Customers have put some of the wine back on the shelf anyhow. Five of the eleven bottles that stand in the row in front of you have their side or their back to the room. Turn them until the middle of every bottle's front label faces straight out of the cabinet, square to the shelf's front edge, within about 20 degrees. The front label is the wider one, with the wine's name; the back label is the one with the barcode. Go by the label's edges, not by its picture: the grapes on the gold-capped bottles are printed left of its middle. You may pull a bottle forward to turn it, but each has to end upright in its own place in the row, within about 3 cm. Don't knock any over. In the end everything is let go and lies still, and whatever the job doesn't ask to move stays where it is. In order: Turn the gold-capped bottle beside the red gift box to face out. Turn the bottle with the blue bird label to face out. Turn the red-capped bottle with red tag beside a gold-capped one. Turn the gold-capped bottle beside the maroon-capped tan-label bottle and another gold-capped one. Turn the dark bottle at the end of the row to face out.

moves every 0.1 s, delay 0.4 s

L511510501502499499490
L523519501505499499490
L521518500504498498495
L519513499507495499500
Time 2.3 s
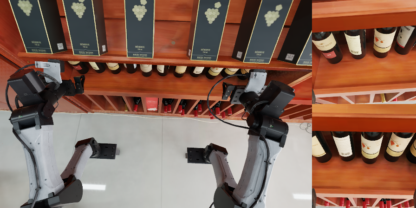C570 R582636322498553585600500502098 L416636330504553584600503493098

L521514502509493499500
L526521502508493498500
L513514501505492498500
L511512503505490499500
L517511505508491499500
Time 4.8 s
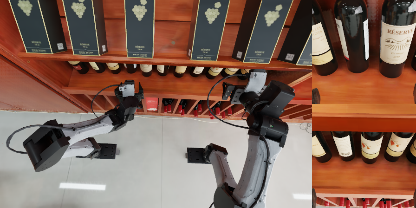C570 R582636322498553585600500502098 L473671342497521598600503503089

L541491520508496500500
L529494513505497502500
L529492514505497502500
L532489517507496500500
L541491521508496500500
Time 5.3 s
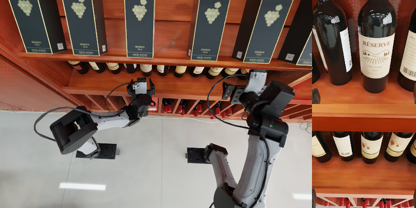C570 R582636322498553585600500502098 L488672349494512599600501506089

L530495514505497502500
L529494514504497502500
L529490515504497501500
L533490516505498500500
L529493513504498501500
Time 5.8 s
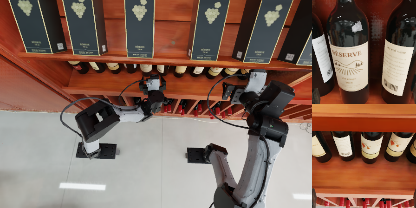C570 R582636322498553585600500502098 L500673355491506599600502509089

L521494509503498501500
L518493508503498501500
L517492507503499500500
L517493507
L515494505
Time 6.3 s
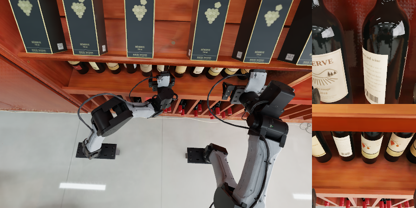C570 R582636322498553585600500502098 L509673361488502599599503512089

L515494505
L515494505502499500500
L515496505
L513497504
L510497502
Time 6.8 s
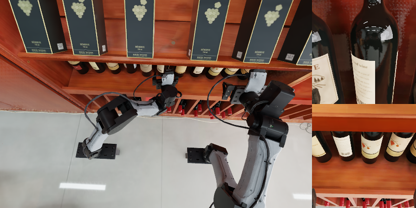C570 R582636322498553585600500502098 L514672364487500599599502513089

L508496501
L508496500
L508497500
L508497500
L506498500
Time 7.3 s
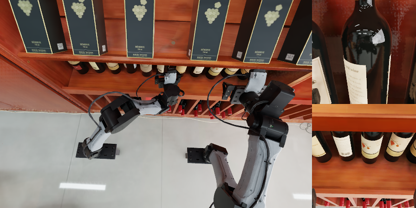C570 R582636322498553585600500502098 L516671365486499599599502514089

L503499500
hold
hold
hold
L495500514
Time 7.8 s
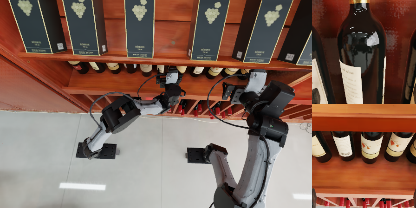C570 R582636322498553585600500502098 L518671365486499599599503514089

L490499528
L487499538
L485499536
L488499533
L494499528501503499500
L497499527501504499500
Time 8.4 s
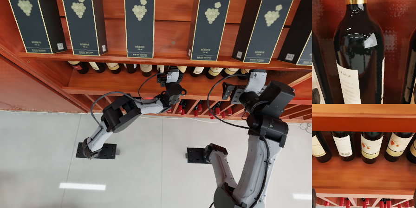C570 R582636322498553585600500502098 L518671369485499599599503515089

L496500521500503499500
L495500519
L496499517
L495498518
L494499517
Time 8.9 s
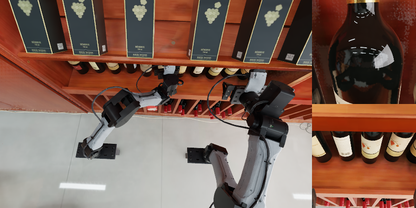C570 R582636322498553585600500502098 L515671380485499599599503515089

L494500517
L494500516
L494500516
L494500513
L495500511
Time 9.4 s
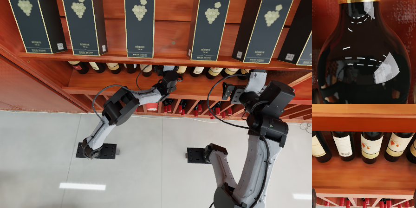C570 R582636322498553585600500502098 L515670383486499599599504514089

L495500508
L495500507
L495500507
L495500507
L495500506
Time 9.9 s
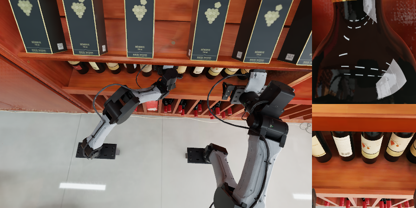C570 R582636322498553585600500502098 L515671386486499599599504514089

L497500504
hold
hold
hold
hold
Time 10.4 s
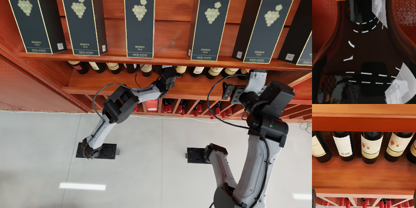C570 R582636322498553585600500502098 L513671388487499599599503513089

hold
L500500500500500501461
L500500500500500501461
L499500499500499501480
L498500499500499500480
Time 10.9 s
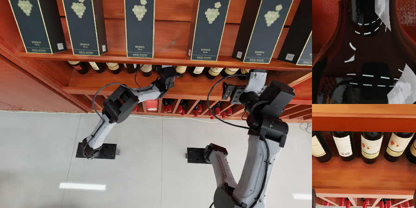C570 R582636322498553585600500502098 L513671388487499599599502513089

L498500499500499500480
L499493499
L499486499
L501487490500501500490
L503487480501503500490
L503489466501509500490
L501490454501513501490
L504490461500511501490
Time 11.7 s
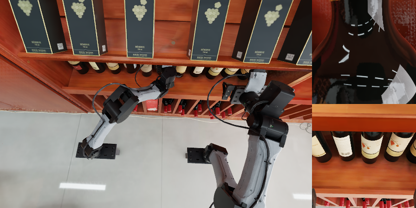C570 R582636322498553585600500502098 L514671388489499599599503511071

L505490461500516501490
L502490459501522500490
L494490459501526501490
L488491464501527501490
L484491472501528501490
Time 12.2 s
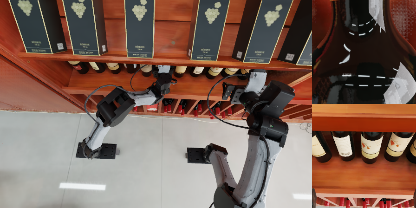C570 R582636322498553585600500502098 L511671379496499600600502504071

L481491479501529501490
L478491484501529501490
L476491486502528501490
L476492487502527500490
L477492487502527500490
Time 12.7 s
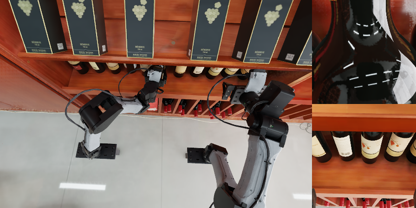C570 R582636322498553585600500502098 L507671366527500596596502473071

L478492486502528500490
L478492485502528500490
L478492485502528500490
L479492484502528501490
L479492483502528501490
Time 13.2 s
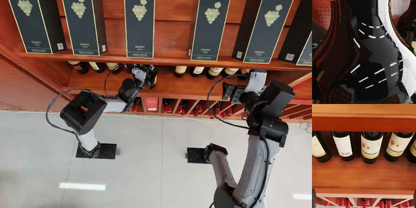C570 R582636322498553585600500502098 L497671363557500582582502443071

L480492483502528500490
L482492484502528500490
L483492487502528500490
L484492488503529500490
L483492489503528500490
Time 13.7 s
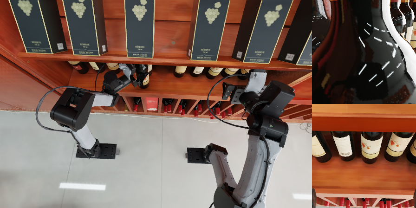C570 R582636322498553585600500502098 L487671361580500560560501420071

L488492490503521500490
L489492491502518500490
L489492492502517500490
L488491494502516500490
L490491495502512500490
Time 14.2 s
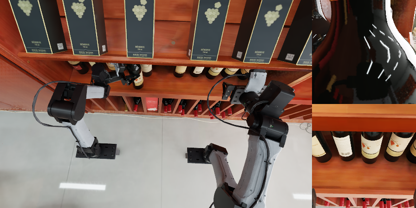C570 R582636322498553585600500502098 L479671359595499531531501405071

L491494496502509500490
L492496498502507500490
L492498500502506500490
L491501501501505500490
L492501502501503500490
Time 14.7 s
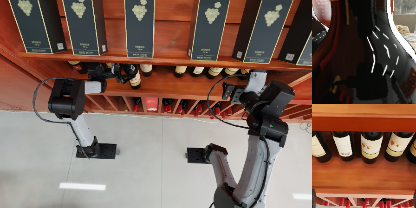C570 R582636322498553585600500502098 L475671357599499514514501401071

L493501502
L494501502
L494501503
L494501503
L494501503
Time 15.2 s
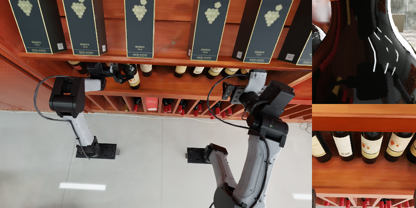C570 R582636322498553585600500502098 L474671356600499506506502400071

L494501503
L495501503
L498501502
L499501501
L500501501500500500528
L500501501500500500528
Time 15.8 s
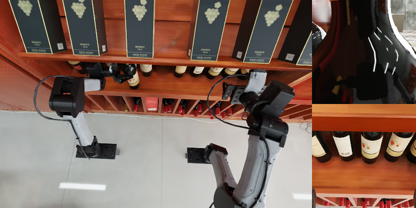C570 R582636322498553585600500502098 L472671357600498506506502400071

L500500500501500500520
L505496498
L505495497
L505495497
L496496498501496500500
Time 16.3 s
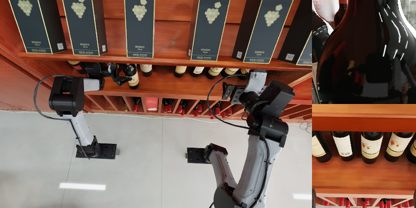C570 R582636322498553585600500502098 L471672358600499508508500400097

L486496499501491500500
L482497496501487500500
L479496494501485500500
L479493493501485500500
L481493493501485500500
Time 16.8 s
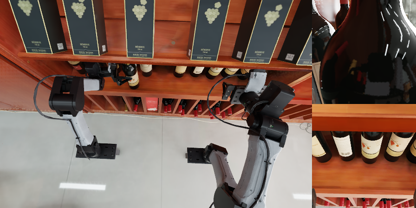C570 R582636322498553585600500502098 L470672358599499510510501401097

L487495493501485500500
L494496494501485500500
L496496494500485500500
L497496495500485500500
L498495494501481499500
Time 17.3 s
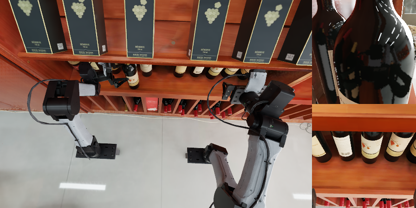C570 R582636322498553585600500502098 L464672357597499526526501403097

L500496493501477499500
L503497492499474499500
L501497494499472499500
L499496496500471499500
L497498497500470499500
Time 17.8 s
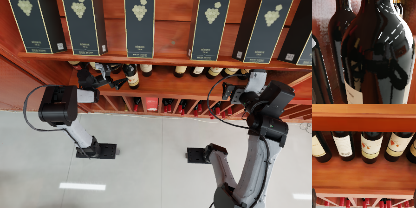C570 R582636322498553585600500502098 L462672356588498548548503412097

L495499497500469498500
L494499496500468498500
L492500496499467498500
L491499496499467498500
L489498496499467498500
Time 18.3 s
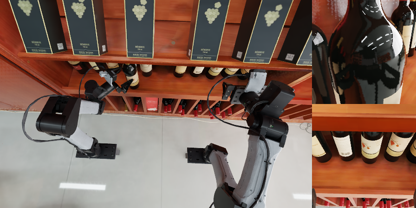C570 R582636322498553585600500502098 L466672354571499570571503429097

L488499495499467498500
L488500495499467498500
L488501494499467498500
L488501496499467499500
L490501498499467499500
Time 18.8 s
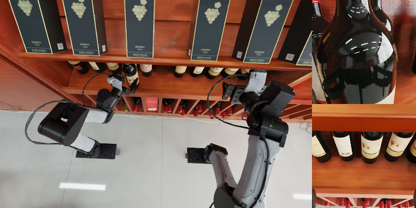C570 R582636322498553585600500502098 L469671354540498591591503460097

L492503499498468499500
L493505498498468499500
L494504497498469500500
L495504497498469500500
L495504496498470500500
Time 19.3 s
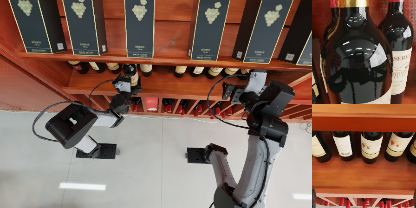C570 R582636322498553585600500502098 L470670353510497599599502490097

L496504496498470500500
L497505497498471500500
L498504498498472500500
L492504505498476501500
L488503509499481500500
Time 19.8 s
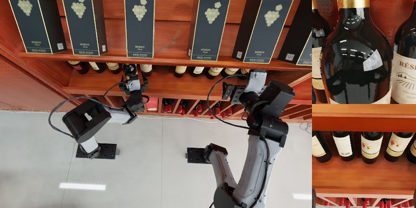C570 R582636322498553585600500502098 L472670355471498596596501529097

L486503511499486500500
L485504512499488500500
L487504510500491499500
L490504508501493499500
L491504507501495499500
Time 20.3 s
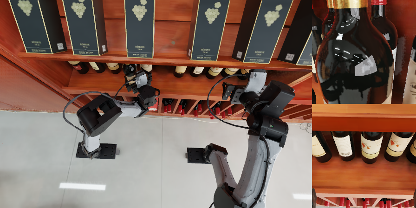C570 R582636322498553585600500502098 L471670358447499585584503553097

L491505508500496500500
L491504508499496501500
L492503509499497501500
L493504507499497501500
L495505504
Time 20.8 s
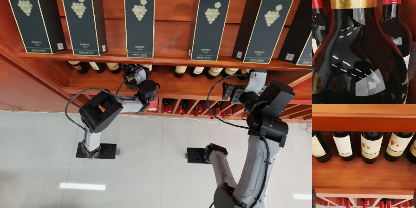C570 R582636322498553585600500502098 L468670362440499580580501560097

L497505503
L497505502
L497504502
L497504502
L498504501
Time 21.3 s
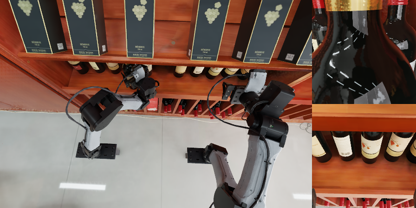C570 R582636322498553585600500502098 L466670364437499578578500563097

L499503501
hold
hold
hold
hold
L500500500500500500460
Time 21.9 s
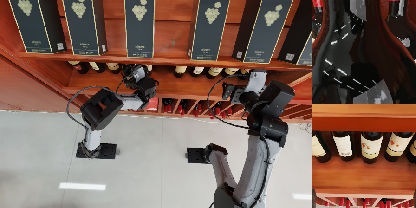C570 R582636322498553585600500502098 L466671364437499578577502563097

L500500500500500500460
L500500500500501500474
L501500501500502500480
L501500501500502500480
L501500501500502500480
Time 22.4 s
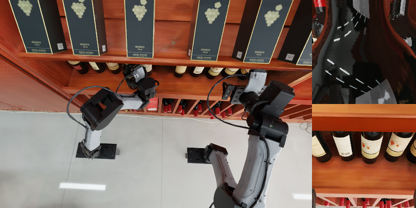C570 R582636322498553585600500502098 L465671364435499576576502565071

L501490501
L501481501
L510481501501507500490
L519481500502511499490
L530484500501517499490
L539485499502522498490
L551486499503527497490
